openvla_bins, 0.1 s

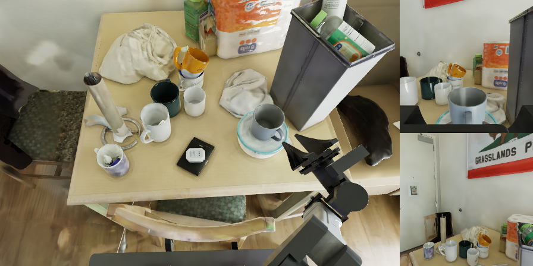R 249 24 695, -51 -80 32, 86 -46 24, 42. Camera 788, 0 -48 -88

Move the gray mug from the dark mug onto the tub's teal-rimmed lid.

done
